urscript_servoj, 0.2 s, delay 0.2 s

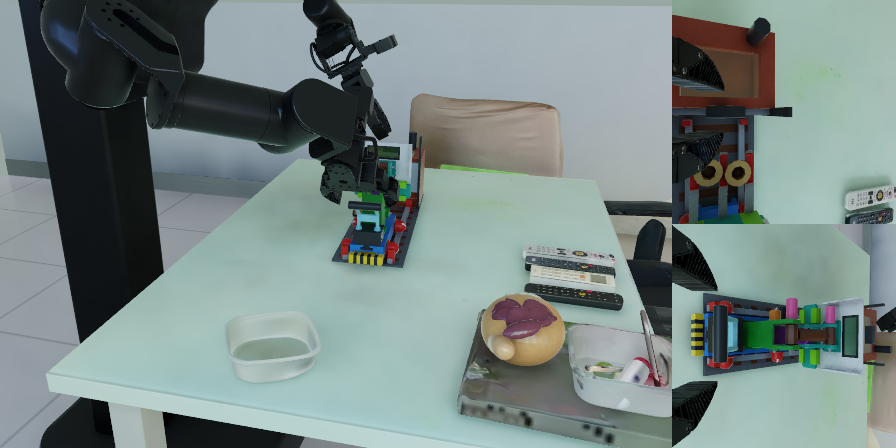R joints -43 -49 69 -97 -27 12 46, 386 -40 165, -5 76 -64, 100 6 0, 84. L joints -3 99 -43 -134 106 6 40, 336 359 197, 50 3 -87, 6 -100 0, 38. Camera 648 -1114 556, -26 89 -37, 96 28 0
servoj([-0.7476, -0.8571, 1.2011, -1.6861, -0.4650, 0.2045, 0.8050]) # right
rq_move(51) # right
servoj([-0.0443, 1.7261, -0.7465, -2.3351, 1.8535, 0.0998, 0.6994]) # left
rq_move(162) # left

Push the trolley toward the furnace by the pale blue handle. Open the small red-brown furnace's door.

servoj([-0.7330, -0.8038, 1.2181, -1.6544, -0.4446, 0.2103, 0.7682]) # right
rq_move(50) # right
servoj([-0.0396, 1.6084, -0.7135, -2.2518, 1.8111, 0.1759, 0.7154]) # left
